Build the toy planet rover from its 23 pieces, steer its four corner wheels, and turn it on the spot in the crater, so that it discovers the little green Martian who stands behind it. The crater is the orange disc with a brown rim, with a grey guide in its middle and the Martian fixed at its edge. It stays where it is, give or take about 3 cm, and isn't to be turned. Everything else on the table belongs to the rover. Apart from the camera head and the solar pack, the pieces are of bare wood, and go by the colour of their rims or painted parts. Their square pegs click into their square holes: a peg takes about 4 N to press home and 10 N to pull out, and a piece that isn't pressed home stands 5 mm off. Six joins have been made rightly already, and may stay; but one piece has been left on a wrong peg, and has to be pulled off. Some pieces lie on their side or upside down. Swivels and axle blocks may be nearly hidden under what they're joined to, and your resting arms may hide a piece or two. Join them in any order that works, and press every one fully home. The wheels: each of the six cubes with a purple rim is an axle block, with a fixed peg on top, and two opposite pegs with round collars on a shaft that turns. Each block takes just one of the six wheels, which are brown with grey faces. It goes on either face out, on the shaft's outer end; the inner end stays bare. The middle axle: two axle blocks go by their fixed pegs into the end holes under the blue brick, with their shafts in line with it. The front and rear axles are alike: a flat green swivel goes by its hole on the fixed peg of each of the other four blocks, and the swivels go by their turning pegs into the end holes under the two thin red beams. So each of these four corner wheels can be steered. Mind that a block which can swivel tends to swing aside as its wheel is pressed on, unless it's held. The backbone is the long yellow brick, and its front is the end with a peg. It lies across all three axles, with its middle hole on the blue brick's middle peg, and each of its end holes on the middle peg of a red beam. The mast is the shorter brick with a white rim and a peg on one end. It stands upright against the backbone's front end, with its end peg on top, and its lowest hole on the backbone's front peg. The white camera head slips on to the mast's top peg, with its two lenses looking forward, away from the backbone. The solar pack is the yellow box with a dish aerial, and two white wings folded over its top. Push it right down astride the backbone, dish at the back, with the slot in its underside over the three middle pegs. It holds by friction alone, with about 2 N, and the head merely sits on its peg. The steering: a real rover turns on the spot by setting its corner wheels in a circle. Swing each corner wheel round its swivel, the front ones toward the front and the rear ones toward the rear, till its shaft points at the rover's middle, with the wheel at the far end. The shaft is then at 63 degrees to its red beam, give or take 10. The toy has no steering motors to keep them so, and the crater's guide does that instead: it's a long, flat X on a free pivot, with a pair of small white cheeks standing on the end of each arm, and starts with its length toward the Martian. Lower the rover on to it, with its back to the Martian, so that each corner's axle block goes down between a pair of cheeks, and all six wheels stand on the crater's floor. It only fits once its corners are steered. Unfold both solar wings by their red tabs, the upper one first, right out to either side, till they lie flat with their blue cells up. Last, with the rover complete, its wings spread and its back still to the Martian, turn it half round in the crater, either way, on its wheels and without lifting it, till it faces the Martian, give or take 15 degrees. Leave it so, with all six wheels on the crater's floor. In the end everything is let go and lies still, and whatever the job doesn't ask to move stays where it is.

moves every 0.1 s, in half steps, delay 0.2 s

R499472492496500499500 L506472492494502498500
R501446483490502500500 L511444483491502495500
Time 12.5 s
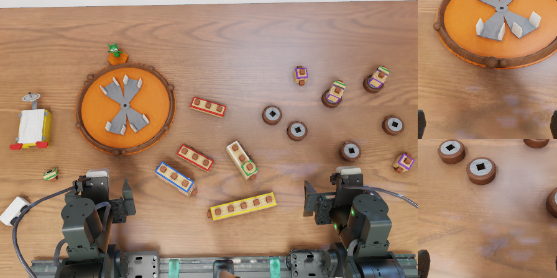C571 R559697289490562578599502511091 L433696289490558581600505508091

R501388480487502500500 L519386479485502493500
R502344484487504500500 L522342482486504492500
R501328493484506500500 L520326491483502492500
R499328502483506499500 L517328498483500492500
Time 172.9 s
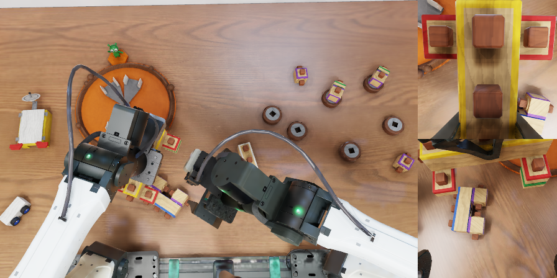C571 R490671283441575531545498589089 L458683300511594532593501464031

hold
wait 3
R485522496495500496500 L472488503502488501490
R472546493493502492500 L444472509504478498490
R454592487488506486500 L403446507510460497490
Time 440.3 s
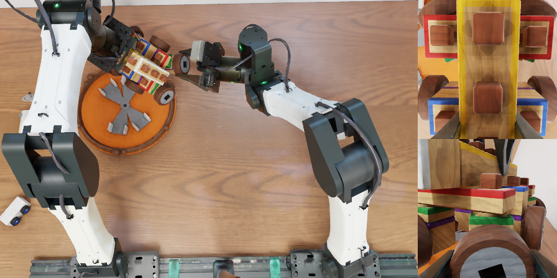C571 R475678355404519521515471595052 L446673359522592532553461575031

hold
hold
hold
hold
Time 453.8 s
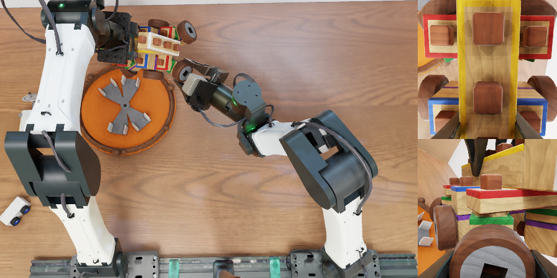C571 R477679353420500560547439563051 L450671364527588539513456589031

hold
hold
hold
hold
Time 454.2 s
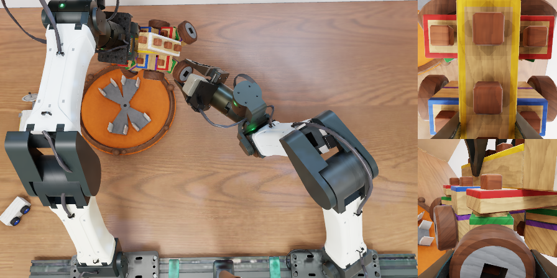C571 R477679352420500560548439563051 L450672364528588539513456589031

hold
R500500500 L500500500
R497500500 L497500500
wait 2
R497500500502498501524
R499500502500500500524
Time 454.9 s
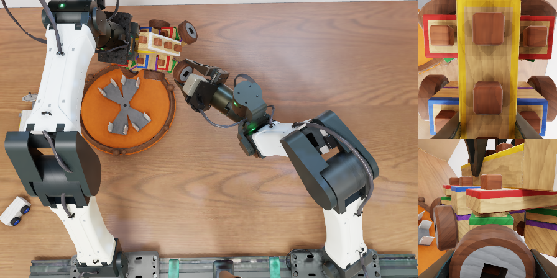C571 R477679352420500560548439563051 L450671364528588539513456589031

R497500500500498500520
L489502501499496507490
R497494500 L484504500500496510490
R497494500 L485504503500496510490
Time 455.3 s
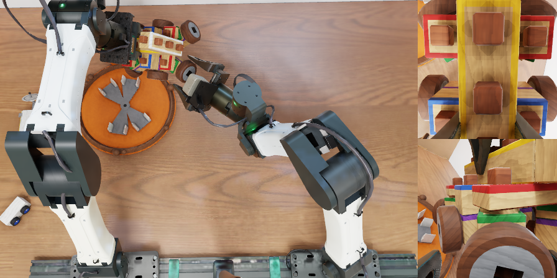C571 R477680352420502561547439564074 L452671363532587538513456589031

R497496500 L485502503501496508490
R497496500 L489500504501496506490
R497496500 L493500502
L496500502
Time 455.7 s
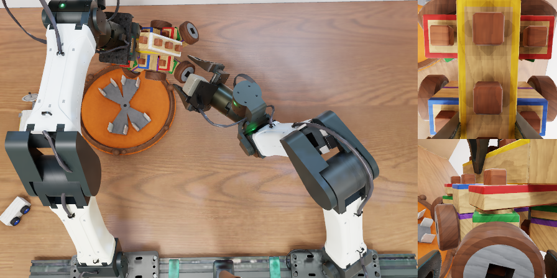C571 R477680352420502561547439564074 L450672363529588538513457589031

hold
hold
R511498493
R522500485
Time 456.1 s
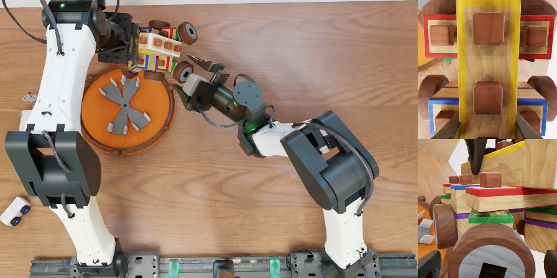C571 R477679352420501560547439564074 L450672363527588539513457589031

R538508471492498501500
R554516461483498502500
R557514463460496509500
R552514467441494517500
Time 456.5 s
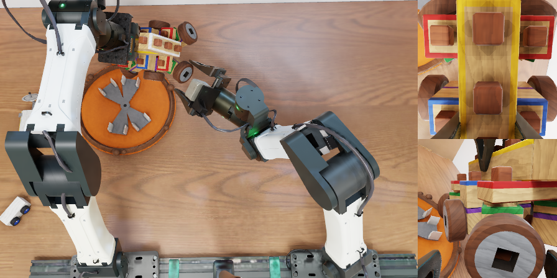C571 R480683348419504559546442567074 L450672363527588539513457589031

R527526478419494522500 L489490488503514512490
R507540485405496527500 L479480478506528525490
R470544502399500527500 L461464456507554546490
R443532524402504530500 L445444447512576563490
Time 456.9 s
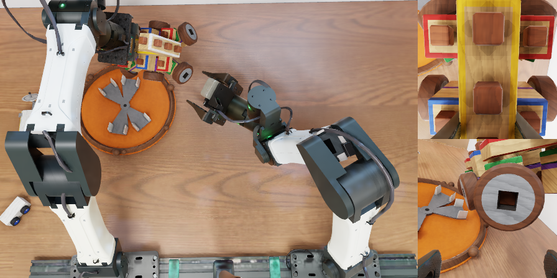C571 R485691344418523552547476585074 L449672362526590536518459589031

R436526529416508525500 L438444453517594572490
R440542514425506517500 L430456465519602576490
R458532498452504513500 L428496471510604574490
R478512495475502509500 L428540468496602576490
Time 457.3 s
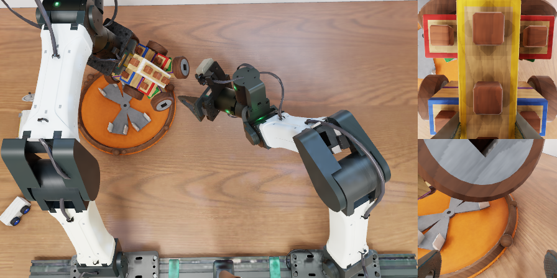C571 R477697348417536543552521583074 L443669354513594530562468572031

R492506494488500503500 L438570472489582563490
R492502497493500502500 L447578476487566551490
R495502496 L462566480491542537490
R495504496 L470556484496524525490
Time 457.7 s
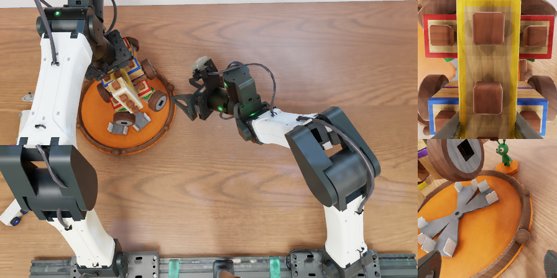C571 R475698348416537540552531580074 L437677351500596527592490538031

R495504496 L476540486496512518490
R495504496 L478528485497506513490
R495504496 L480512489498504512490
R498504499 L480504489498502512490
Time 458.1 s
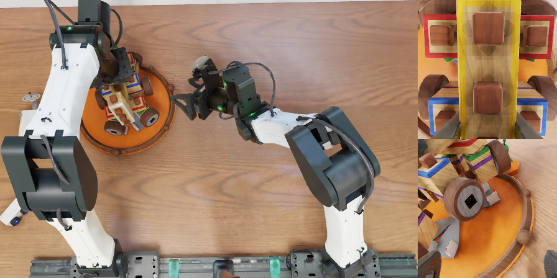C571 R475698348416537540552532579074 L436686350497597525596496529031

L480498489498502512490
L480498489500502510490
L482498491500502510490
L482496491500500510490
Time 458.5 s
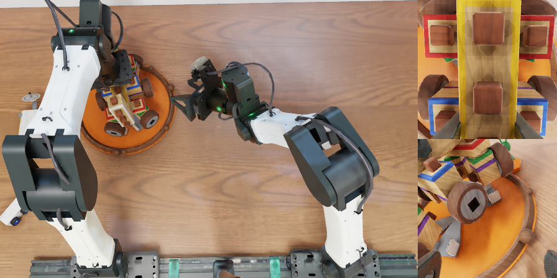C571 R474698347416537539552532579074 L436687350497597525596496528031

L483494492500500510490
L487494494499500507490
L491498495
L494502498
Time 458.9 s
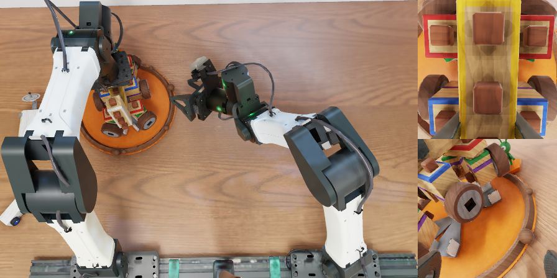C571 R474698347416537539552532579074 L434687349493596526596499527031

L497502498
hold
hold
hold
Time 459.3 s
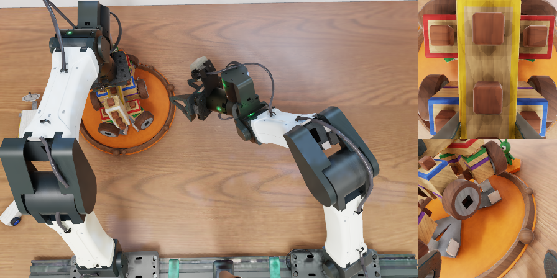C571 R474698347416537539552532579074 L433686349492596526596501527031

hold
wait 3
L499512502503498500490
L493522502
L494530501
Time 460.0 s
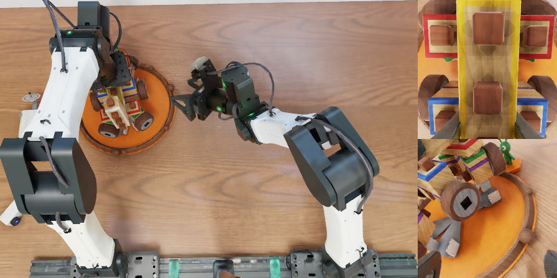C571 R474698347416537539552532579074 L433687349492596525596501528031

L496530499
L500520500
L502510501
L500504503
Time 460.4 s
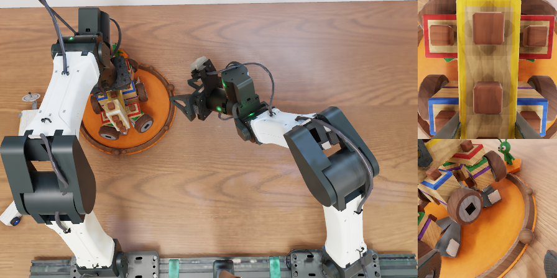C571 R474698347416537539552532579074 L432691348492596525596501528031

L502502504
L502502504
L502502504
hold
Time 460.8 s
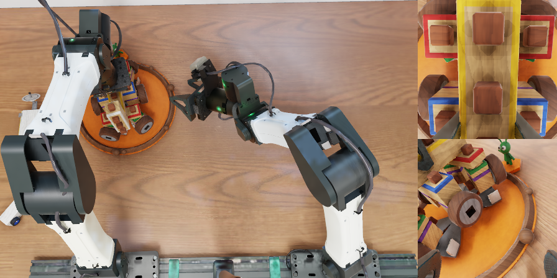C571 R474698347416537539552532579074 L432691348492596526596501528031

hold
hold
hold
hold
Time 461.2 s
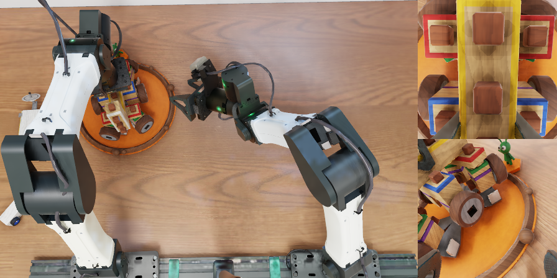C571 R474698347416537539552532579074 L432692348492596526596501528031

hold
L502504501503498500490
L503508500
L504512498503496500490
L505510497
L504508498
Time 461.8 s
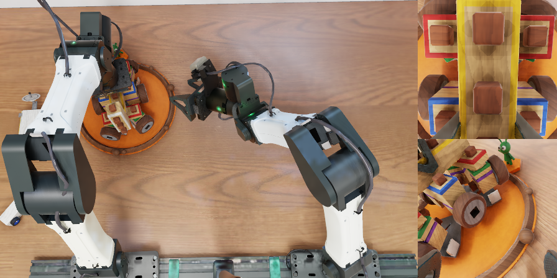C571 R474698347416537539552532579074 L432694349492596527596500528031

L504508498
L503508500
L501512498
L501512498
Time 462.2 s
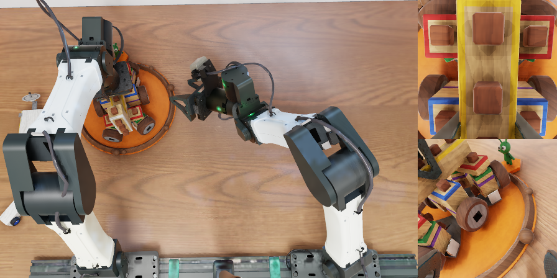C571 R474698347416537539552532579074 L433696349492596528596499529031

L501512498
L500508500
L500506500
L501506498
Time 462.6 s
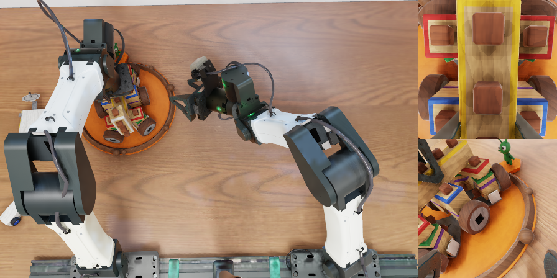C571 R474698347416537539552532579074 L433697348492596528596499529031

L501506498
L501506498
L501506498
L501506498
L498506499
L498506499
L498506499
L498506499
L498506499
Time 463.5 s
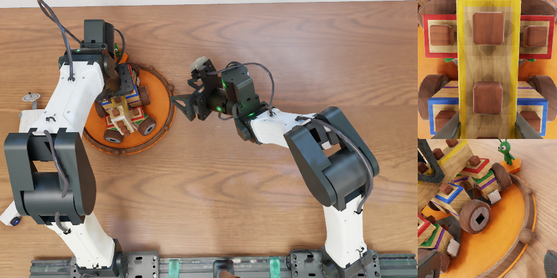C571 R474698347416537539552532579074 L433697349492596528595499530031

L498506499
L501506498
L501506498
L501506498
L498506499
L500506497
L501504498
L501506498
L500504497
L500504497
L501504498
L501504498
L500504497
L500504497
L501502498
L501500498
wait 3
L500500500500500500514
L500500500500500500508
L500500500500500500507
hold
hold
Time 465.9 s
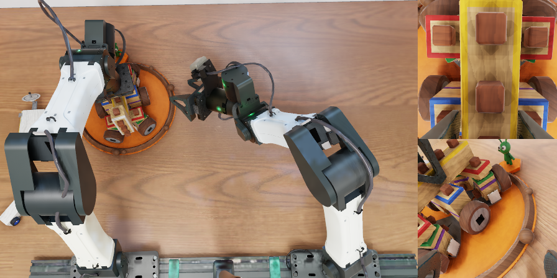C571 R474698347416537539552532579074 L432697348491595528595500530039

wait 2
L504484495
L505468491
L502442484
L501412486
L471396495507504501522
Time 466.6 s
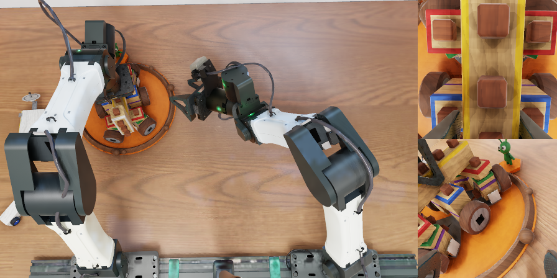C571 R474698347416537539552532579074 L433697346491597524595501530039

L442390502510508500522
L393406502509514502530
L364422494504522501521
L356452485503528500514
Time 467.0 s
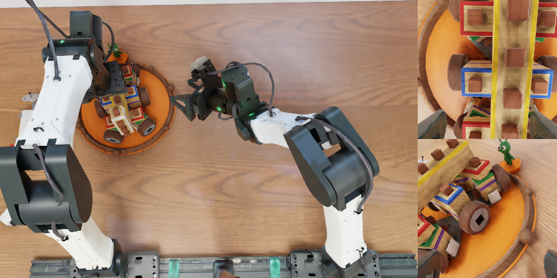C571 R474698347416537539552532579074 L424685342490597522595502531072

L360480483503534500505
L373538473498536496500
L382580468497538495500
L394608457499536494500
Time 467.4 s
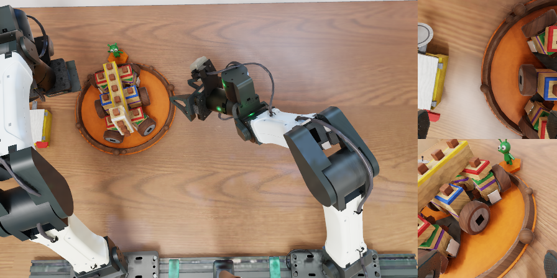C571 R474698347416537539552532579074 L398681338491597523597503526085

L406626438495536493500
L430610437496532492500
L451588446499530492500
L480552471501524493500
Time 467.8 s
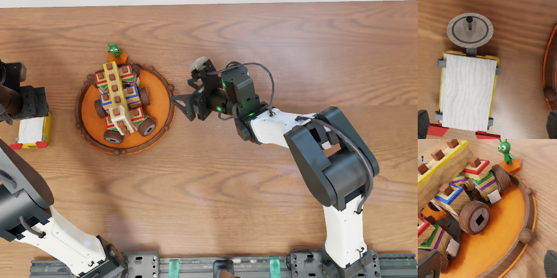C571 R474698347416537539552532579074 L378698329493597523599503516085

L499526492502520494500
L508514503504514495500
L509510505504510495500
L509510502502508494500
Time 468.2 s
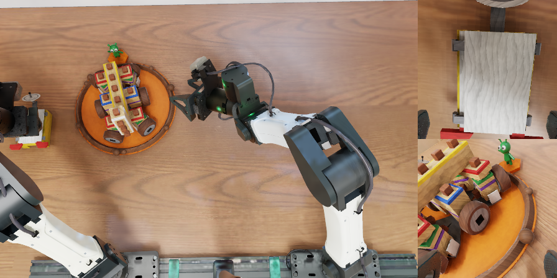C571 R474698347416537539552532579074 L375703325495597523600503509085

L508508503502506494500
L506508502502504494500
L503508500
L501506498
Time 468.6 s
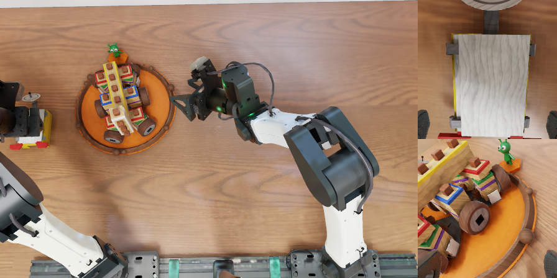C571 R474698347416537539552532579074 L376704325497597524600501506085

hold
hold
hold
L499512502
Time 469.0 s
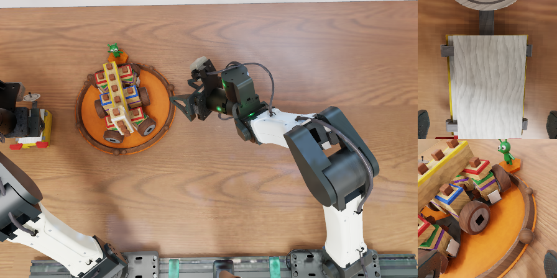C571 R474698347416537539552532579074 L376704325499597524600500505085

L498522503
L497538508500500500500
L498548509
L500550510
L503548512
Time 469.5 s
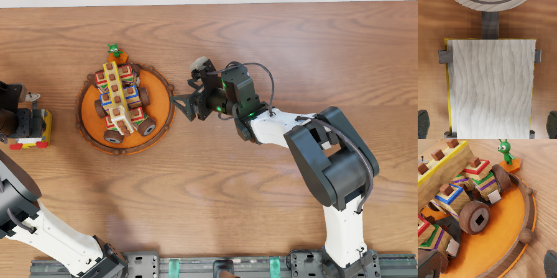C571 R474698347416537539552532579074 L375710327498597525600500505085

L504538511
L505530509
L505516507
L505506507
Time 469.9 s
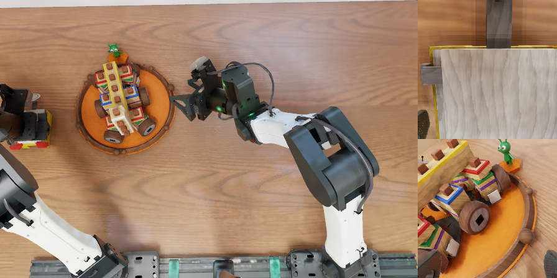C571 R474698347416537539552532579074 L374717327499597524600500505085

L505500507
L503498505
L503498505
L503498505
L502498504
hold
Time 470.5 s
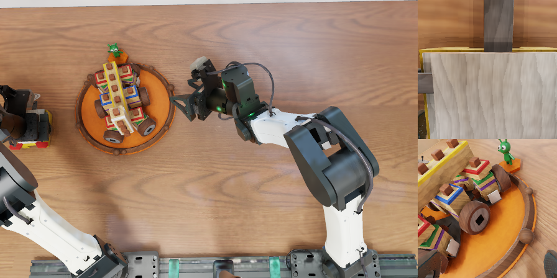C571 R474698347416537539552532579074 L375718328499597524600500505085

hold
hold
L497498500502500501460
L497498500500502503460
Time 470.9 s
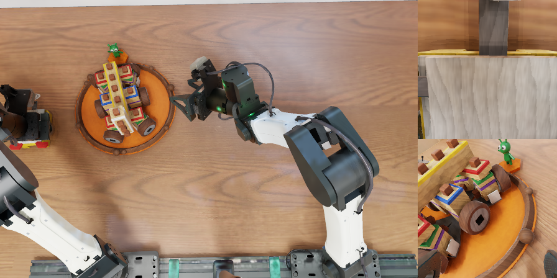C571 R474698347416537539552532579074 L375718328499597524600499506085

L497498500500502503460
L498500499500502503460
L498500499500500503460
hold
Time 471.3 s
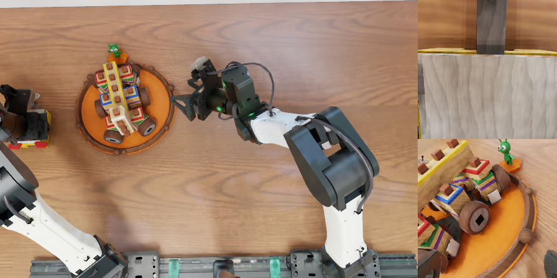C571 R474698347416537539552532579074 L375718328499597524600499506072

hold
L498488499
L498478499
L500448503
L504420508
L521382532502496504490
L531350560508492509490
L554328586513488513490
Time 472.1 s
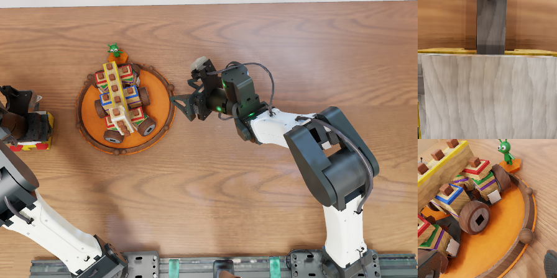C571 R474698347416537539552532579074 L379716326504598517600495506072

L576324591514482511490
L596336576513476510490
L606350563511472509490
L620376549511468509490
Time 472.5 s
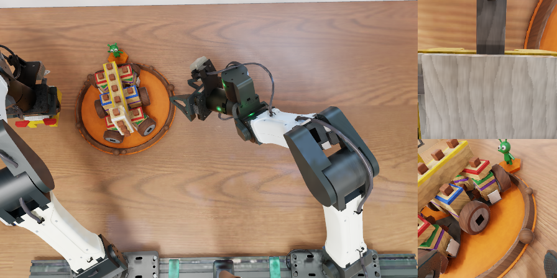C571 R474698347416537539552532579074 L393695339501599517600497507072

L629396543514466508490
L636422528514464508490
L634438517515464507490
L599458507515466507490
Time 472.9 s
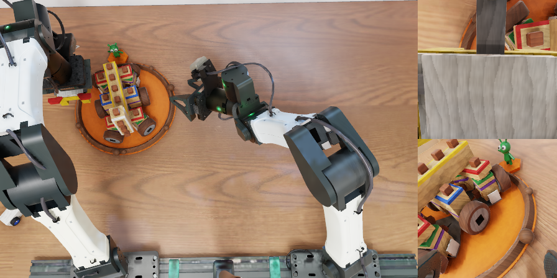C571 R474698347416537539552532579074 L418685346498599516599499515072

L565478498513470506490
L521494493509476505490
L495498491506482505490
L487484494508488503490
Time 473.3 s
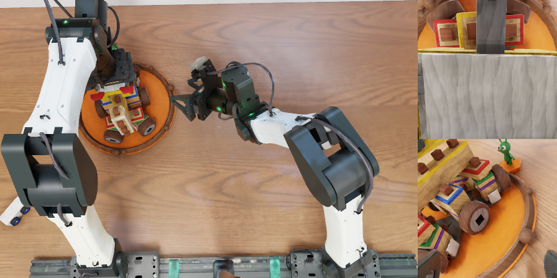C571 R474698347416537539552532579074 L435686348495598519597500525072

L488474496509492505490
L488468498509494505490
L490466497509496505490
L491464498509496505490
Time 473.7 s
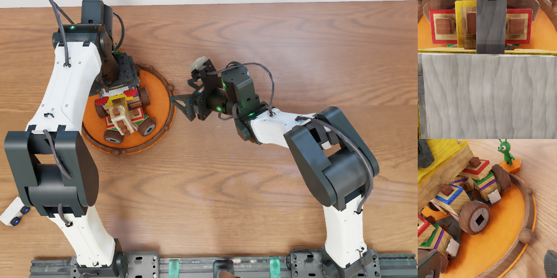C571 R474698347416537539552532579074 L435688347494598518596501528072

L491464498509496505490
L491468498508496503490
L494480498
L496492499
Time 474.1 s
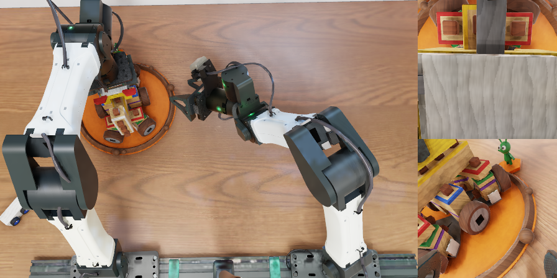C571 R474698347416537539552532579075 L434685347492597521595501530072

hold
hold
hold
hold
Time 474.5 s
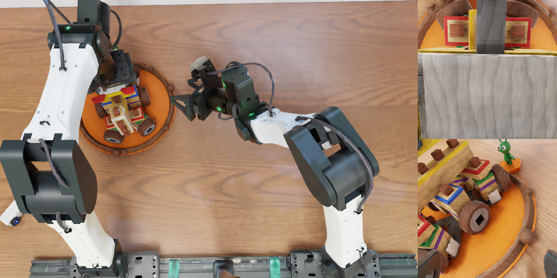C571 R474698347416537539552532579075 L434684347492597522595501530072

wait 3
L496508502
L494518498
L494526498
L498536493
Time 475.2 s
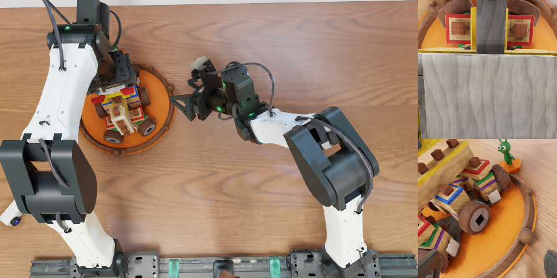C571 R474698347416537539552532579074 L433684347492597522595501531072

L499528492
L501520493
L502512494
L501512496
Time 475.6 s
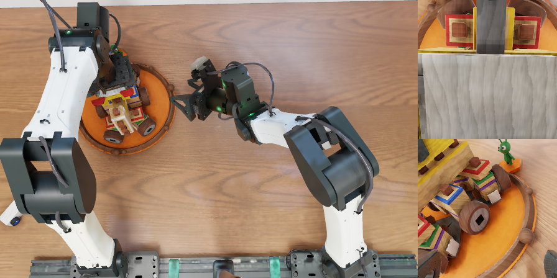C571 R474698347416537539552532579075 L433687347492597522595501531072

L502512494
L502512494
L502508494
hold
hold
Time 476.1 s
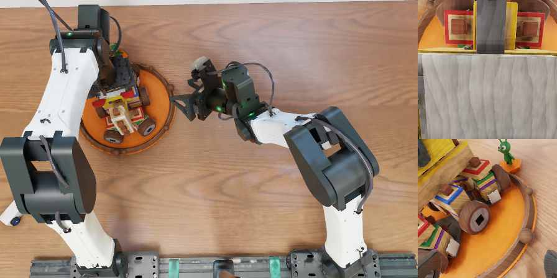C571 R474698347416537539552532579075 L433689346492597521595502531072

hold
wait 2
L504498501
L504502501
L507506501
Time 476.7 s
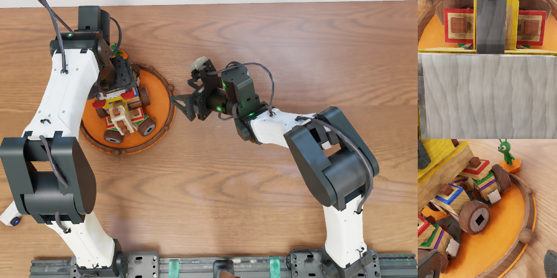C571 R474698347416537539552532579075 L433688346492597521595501531072

L508508499500504500490
L508506499
L508502499
L507500501
